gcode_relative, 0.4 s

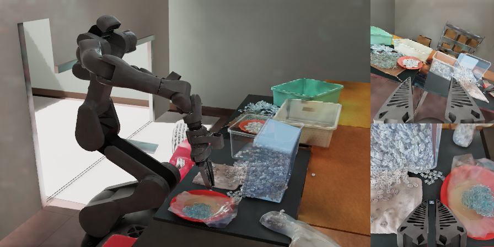R 601 -313 34, 27 -2 -96, -3 -100 1, 21. L 359 247 179, 94 -3 -35, 10 -94 33, 119. Camera 1012 -1729 827, -32 88 -34, 94 34 0

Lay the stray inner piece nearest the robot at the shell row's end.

T1 G91 G1 X0.1 Y0.2 Z-9.5 A0.2 B-0.4 C0.5 S21.3
